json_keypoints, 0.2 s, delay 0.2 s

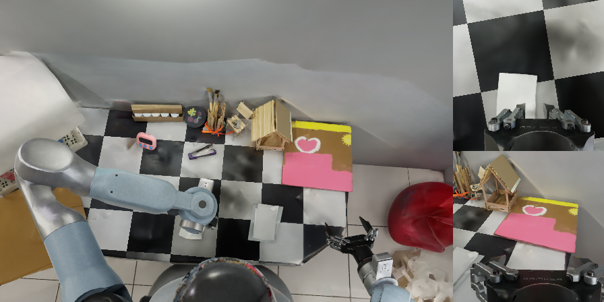R 291 -339 125, 77 19 -61, 25 -97 0, 104. L 257 76 41, 0 0 -100, -18 -98 0, 29. Camera 79 8 1233, 34 1 -94, 7 -100 2
{"right": {"points": [198.3, -362.7, 197.5, 275.7, -279.5, 124.7, 306.1, -399.3, 124.9]}, "left": {"points": [256.0, 76.0, 160.9, 252.2, 51.4, 41.0, 261.0, 99.7, 40.8]}}

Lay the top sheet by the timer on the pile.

{"left": {"points": [255.6, 77.4, 141.9, 251.7, 52.5, 22.0, 260.6, 101.3, 21.8]}}
